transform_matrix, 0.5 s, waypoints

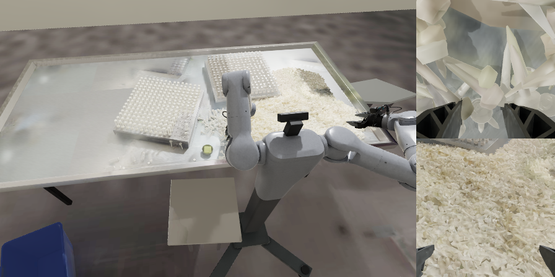R 255 -508 202, 71 38 -59, 48 -88 1, 82. L 351 168 16, -1 34 -94, -100 -3 0, 29. Camera -447 395 1103, 59 -9 -80, -13 -99 1
right matrix: 0.514 0.480 0.711 0.255 0.289 -0.877 0.384 -0.508 0.808 0.008 -0.590 0.202; gripper: 0.082
left matrix: 0.028 -1.000 -0.011 0.351 -0.939 -0.030 0.342 0.168 -0.342 0.001 -0.940 0.016; gripper: 0.029

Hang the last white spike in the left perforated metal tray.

left matrix: 0.029 -1.000 -0.010 0.354 -0.940 -0.030 0.341 0.170 -0.341 0.000 -0.940 0.016; gripper: 0.008
